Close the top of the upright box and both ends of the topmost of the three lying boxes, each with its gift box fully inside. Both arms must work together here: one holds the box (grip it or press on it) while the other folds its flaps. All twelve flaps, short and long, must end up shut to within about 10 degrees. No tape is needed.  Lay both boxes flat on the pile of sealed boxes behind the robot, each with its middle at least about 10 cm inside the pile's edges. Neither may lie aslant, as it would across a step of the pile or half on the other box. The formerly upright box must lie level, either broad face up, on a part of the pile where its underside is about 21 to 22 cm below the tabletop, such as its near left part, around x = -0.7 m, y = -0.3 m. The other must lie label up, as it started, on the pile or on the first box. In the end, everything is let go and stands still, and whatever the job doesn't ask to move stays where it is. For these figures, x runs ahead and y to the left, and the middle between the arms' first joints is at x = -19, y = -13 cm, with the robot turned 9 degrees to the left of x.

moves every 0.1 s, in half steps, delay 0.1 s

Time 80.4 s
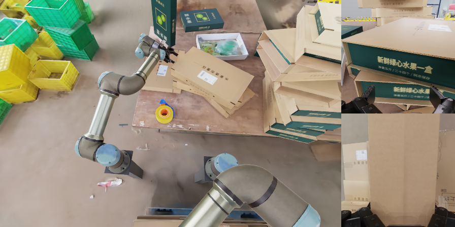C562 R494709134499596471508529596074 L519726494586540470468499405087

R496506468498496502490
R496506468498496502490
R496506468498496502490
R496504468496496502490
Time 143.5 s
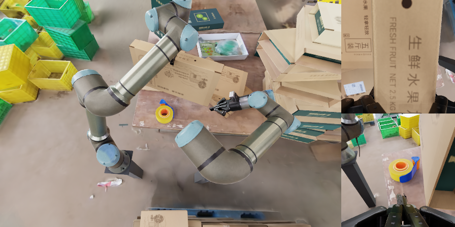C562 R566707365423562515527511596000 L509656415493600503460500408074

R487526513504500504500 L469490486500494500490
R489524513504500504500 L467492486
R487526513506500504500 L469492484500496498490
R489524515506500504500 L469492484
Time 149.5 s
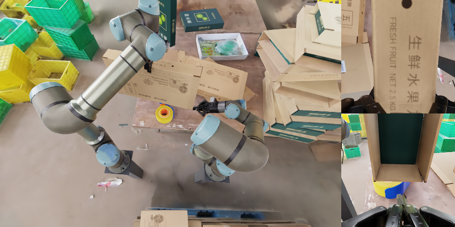C562 R542731380415548523527503596001 L478655401493600502473500404074

R472496500
R482482501
R490464501
R496456504
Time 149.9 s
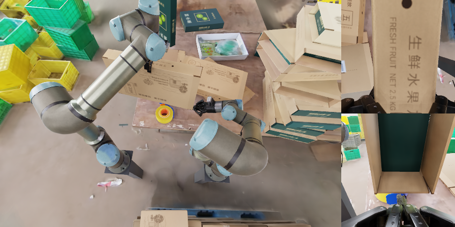C562 R538729380415547523528504596001 L478655401493600502473500404074

R498458504
R500462504
R500462502
R502460502
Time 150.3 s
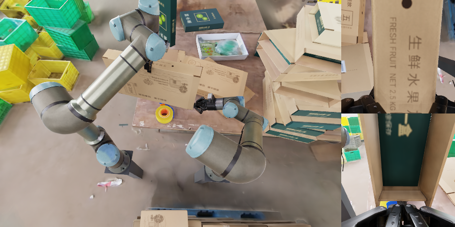C562 R537722381415547523528504596001 L478655401493600502473500404074

R502456502
R514426501
R526398498
R528374498
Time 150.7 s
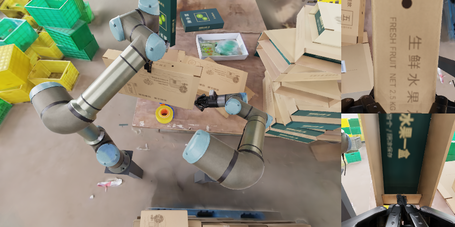C562 R538712381415547523528504596001 L478655401493600502473500404074

R522374499
R516370501
R516372501
R516370501
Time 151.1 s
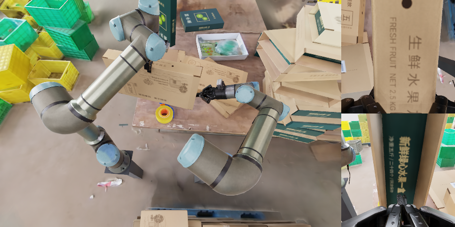C562 R542688381415547523528504596001 L478655401493600502473500404074

R516372499
R516370499
R516372499
R512380503
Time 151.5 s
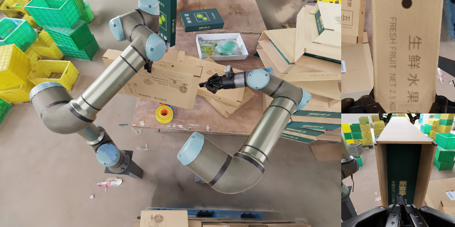C562 R545664381415547523528504596001 L478655401493600502473500404074

R506388504
R502394504
R500392504
R488432505
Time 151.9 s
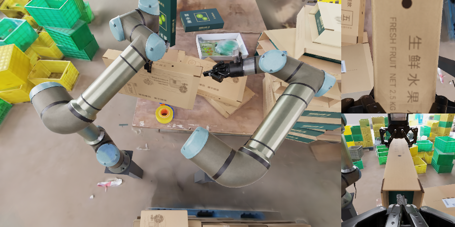C562 R546643381415547523528504596001 L478655401493600502473500404074

R476472507
R467500508
R469498508
R469500508
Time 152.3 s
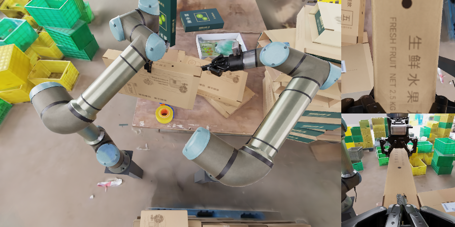C562 R542637383415547523528504596001 L478655401493600502473500404074

R480500505
R490512501
R496524500
R496532498
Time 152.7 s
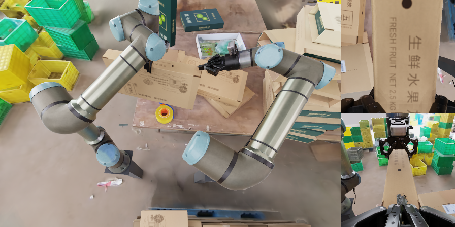C562 R539638384415547523528504596001 L478655401493600502473500404074

R494532498
R496532498
R496526500
R496524500
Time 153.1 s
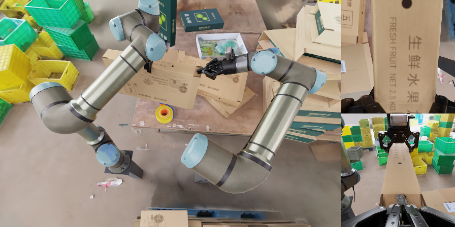C562 R538644384415547523528504596001 L478655401493600502473500404074

R496526500
R496532500
R496532500
R496532500
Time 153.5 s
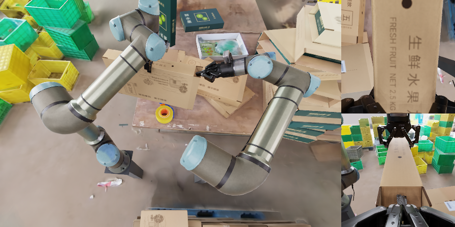C562 R537650384415547523528504596001 L478655401493600502473500404074

R496524498
R504524498
R512522499
R520528499
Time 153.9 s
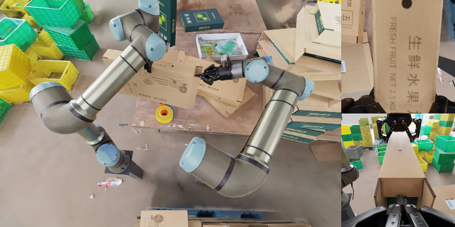C562 R537654384415547523528504596001 L478655401493600502473500404074

R520526499
R520528497
R520526497
R514520499
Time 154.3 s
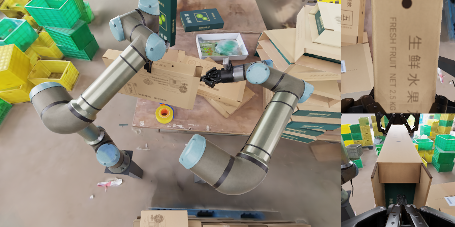C562 R541659383415547523528504596001 L478655401493600502473500404074

R514518499
R516522499
R520528499
R520528499
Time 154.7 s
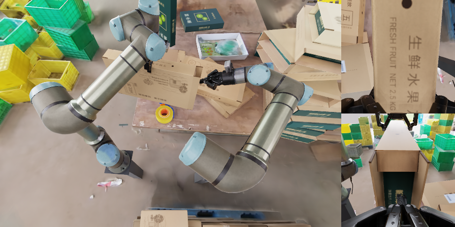C562 R544663383415547523528504596001 L478655401493600502473500404074

R520526499
R520526499
R514518499
R509514511
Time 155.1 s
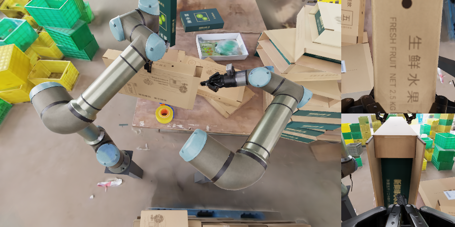C562 R547668383415547523528504596001 L478655401493600502473500404074

R507510520
R506512530
R506510528
R506510530
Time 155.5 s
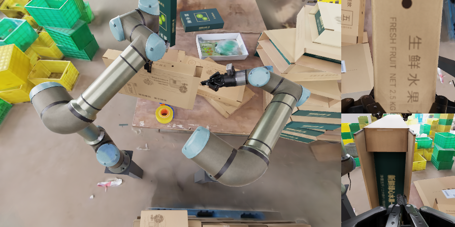C562 R548670387415547523528504596001 L478655401493600502473500404074

R506510530
R504510530
R506510530
R505506520
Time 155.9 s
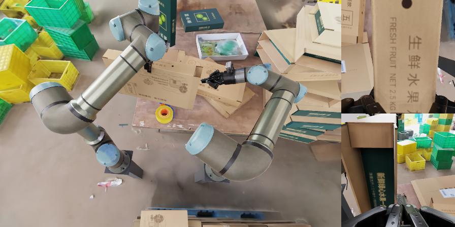C562 R549672392415547523528504596001 L478655401493600502473500404074

R491502512
R476498505
R466498504
R468500502
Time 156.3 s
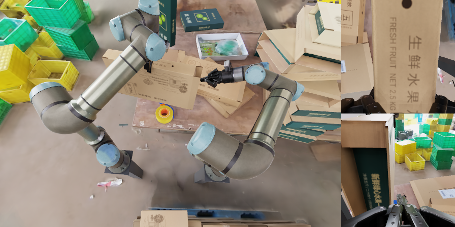C562 R547673395415547523528504596001 L478655401493600502473500404073

R476500501
R481500491
R483498481
R482498473
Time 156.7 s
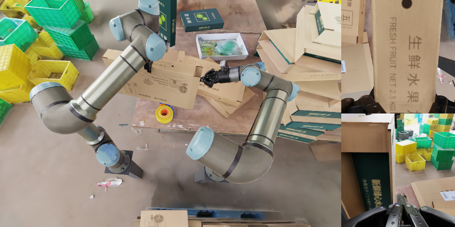C562 R543673394415547523528504596001 L478655401493600502473500404073

R482498471
R480498471
R482498473
R482498473
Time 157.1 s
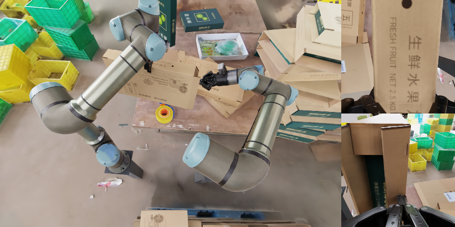C562 R539672389415547523528504596001 L478655401493600502472500404073

R482500473
R487500481
R503500484
R517498483
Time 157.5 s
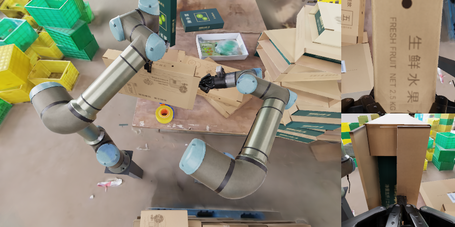C562 R537672385415547523528504596001 L478655401493600502473500404073

R525498477
R527498480
R527498480
R525498479
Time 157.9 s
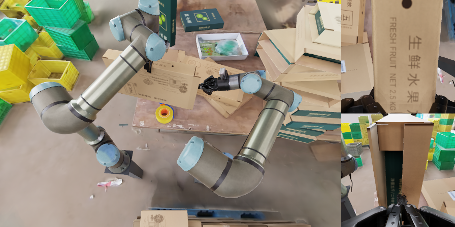C562 R541672381415547523528504596001 L478655401493600502473500404073

R525498479
R525498479
R519498485
R505496480
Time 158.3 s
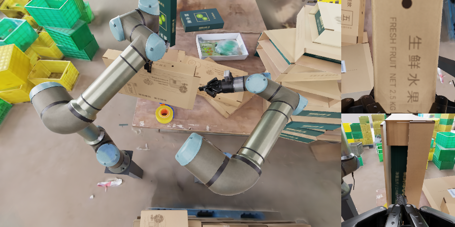C562 R545672378415547523528504596001 L478655401493600502473500404073

R493498476
R490498469
R490500469
R490498469
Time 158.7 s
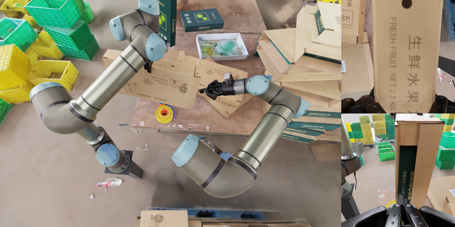C562 R544672373415547523528504596001 L478655401493600502473500404073

R488500469
R488500469
R490500471
R485500487
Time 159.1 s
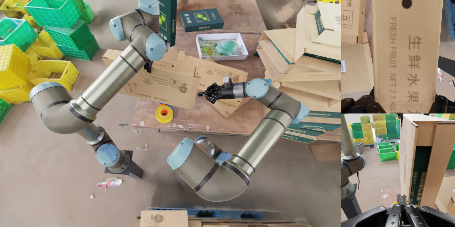C562 R542672368415547523528504596001 L478655401493600502473500404073

R476500503
R469500514
R469500514
R477500511
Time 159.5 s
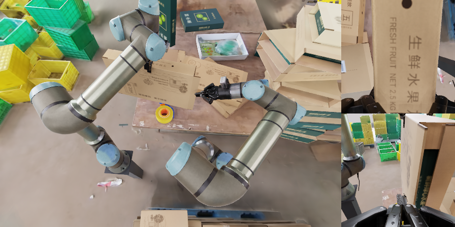C562 R538672368415547523528504596001 L478655401493600502473500404073

R487500515
R495500524
R496502532
R496500534
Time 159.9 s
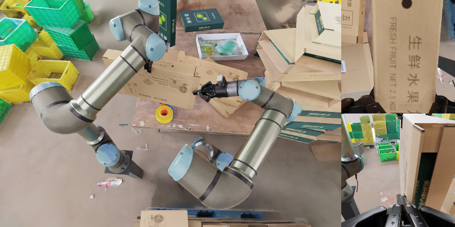C562 R535672372415547523528504596001 L478655401493600502473500404073

R496500532
R496500532
R498500532
R498500532
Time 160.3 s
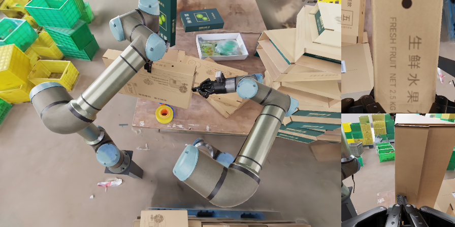C562 R535672378415547523528504596001 L478655401493600502473500404073

R496498532
R492498532
R505498516
R520496503
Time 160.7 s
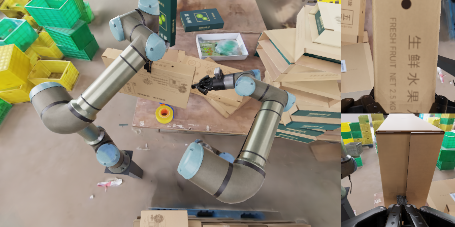C562 R534673383415547522528504596001 L478655401493600502473500404073

R533496492
R533498492
R531500492
R529498492
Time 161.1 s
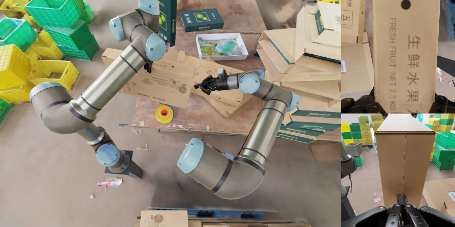C562 R539672382415547523528504596001 L478655401493600502473500404073

R527498492
R518498495
R516500497
R516498497
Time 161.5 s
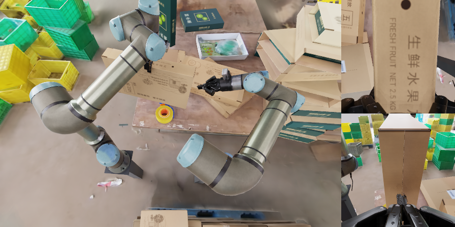C562 R543672381415547523528504596001 L478655401493600502473500404073

R520498495
R518498495
R516500495
R514500497
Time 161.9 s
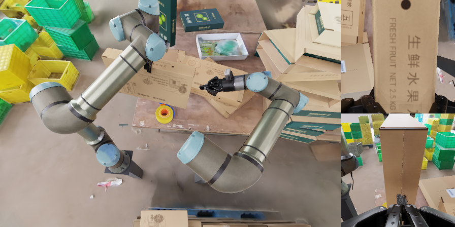C562 R546672380415547523528504596001 L478655401493600502473500404073

R514500497
R512498497
R510498497
R510498497
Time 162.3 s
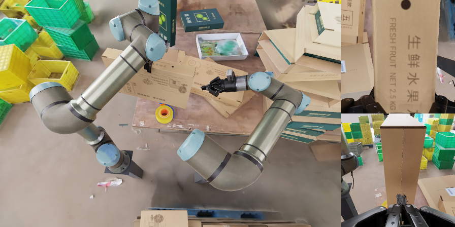C562 R549672379415547523528504596001 L478655401493600502473500404073

R510498499
R508498498
R506500498
R506500498
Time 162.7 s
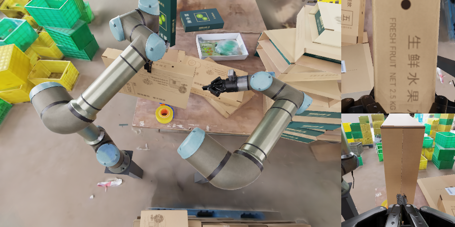C562 R550672379415547523528504596001 L478655401493600502473500404073

R508500498
R508498498
R506498498
R506498498
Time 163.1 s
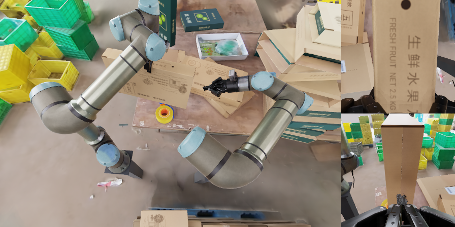C562 R551672379415547523528504596001 L478655401493600502473500404073

R506500498
R506500498
R506498498
R506498498
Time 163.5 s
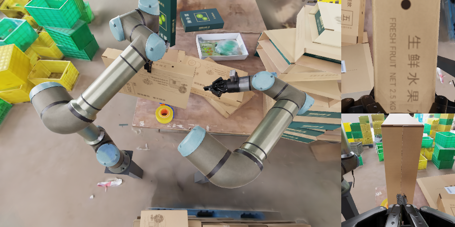C562 R552672379415547523528504596001 L478655401493600502473500404073

R508498498
R504500498
hold
hold
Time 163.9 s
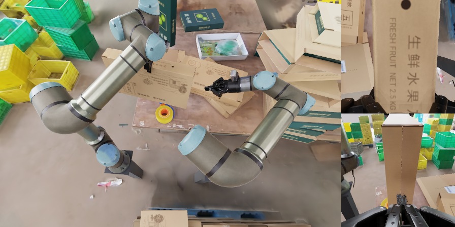C562 R553672378415547523528504596001 L478655401493600502473500404073

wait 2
R502510500 L500500500500504500490
R502520500 L500500500500510500490
R502530500 L500500500500520500490
R500530500 L500500500500526500490
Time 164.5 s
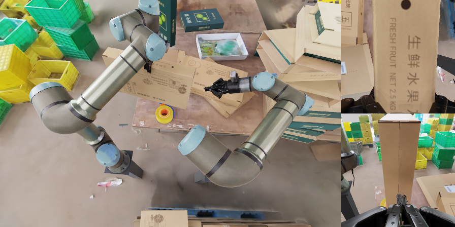C562 R553674378415547523528504596001 L478655401493600502469500405073

R500530500502500500500 L500498498500534500490
R500528500 L502498498500538500490
R500528502 L502498498500542500490
R502528502 L502498498500542500490
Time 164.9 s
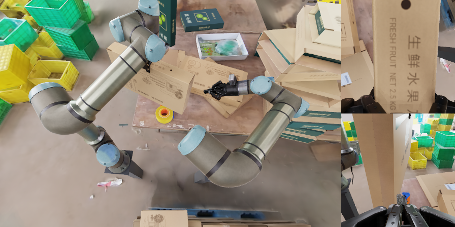C562 R553680378415547523528503596001 L478655401493600503449499414073

R500530502 L500498498500542500490
R500530500502500500500 L500500498500542498490
R500530500 L500500498500542498490
R502528500 L500500498500542500490
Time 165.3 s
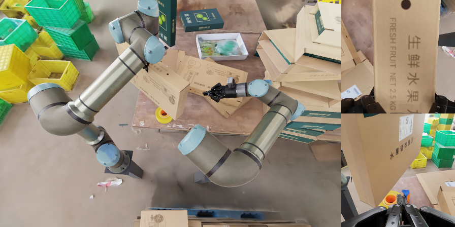C562 R553686379415547524528502596001 L479655401495600505425500434073

R502528502 L500498498500542500490
R502530502 L500498498500542500490
R500530500 L500498496500542498490
R500530500 L500500496500540500490
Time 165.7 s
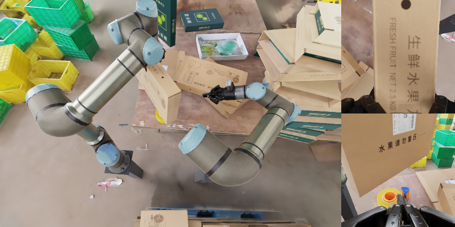C562 R553690379415547524528502596001 L479655400496600506412499453073

R500528500502500500500 L500500498500542500490
R500530500 L500498498500542500490
R500528500 L500498498500542498490
R500528502 L498498496500540498490
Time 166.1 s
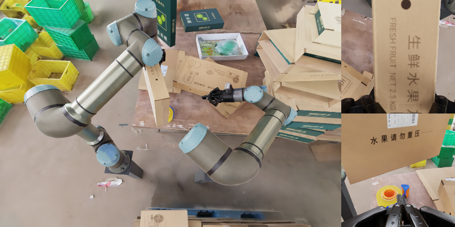C562 R553696379415547524528501596001 L479655400498600507402499479073

R502528502 L498500498500540500490
R500530502 L498498498500542500490
R500530500500500500500 L500498498500542500490
R500530500 L498498498500542498490
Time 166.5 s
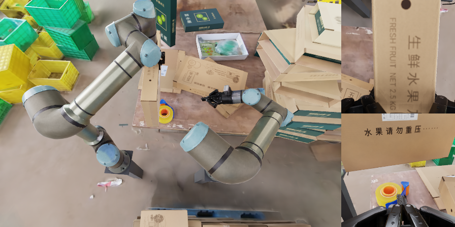C562 R553701379415547524528500596001 L479655400500600507400499505073

R500530500502500500500 L498500496500540500490
R500530500 L498500498500542500490
R500528502 L498500498500542500490
R502528502 L498498496500542498490
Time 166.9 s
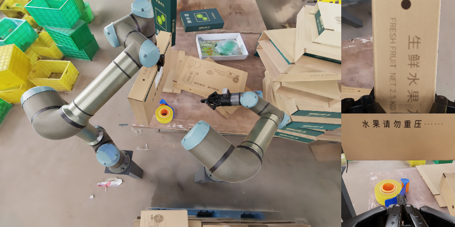C562 R553706379415547525528499596001 L479655399501600507405499532073

R502530502 L498498496500540498490
R500530500 L498498498500542498490
R500530500502498500500 L498500498500542500490
R500528500 L496498498500542500490
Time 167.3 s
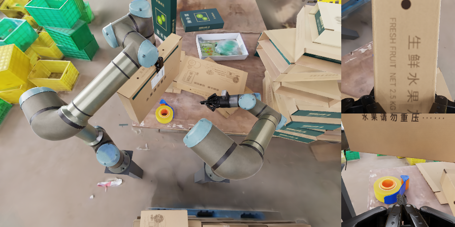C562 R554712379415547525527499596001 L479655399504600506417500556073

R500530500 L498498498500540500490
R500530500 L496498498500542500490
R500530500 L498498498500542500490
R500528500 L498498498500542498490
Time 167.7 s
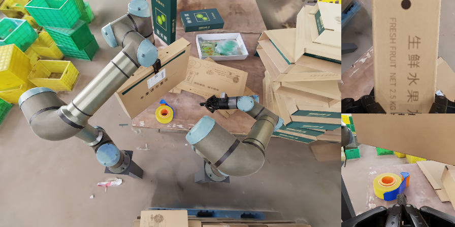C562 R554717379415546524527498596001 L479655399505600505435499576073

R500528500 L498498498498540498490
R500528500502500500500 L498498500500540498490
R500520500 L498498498500526500490
R500518500 L498500500500524500490
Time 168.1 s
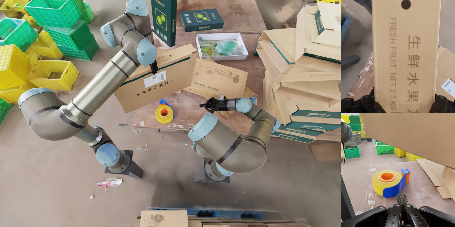C562 R554722379415546525527498596001 L479655398506600503457500590073

R500518500 L498500498500524500490
R500520500 L498498500500526500490
R500518500 L498498500500524500490
R500516500 L498498500498522500490
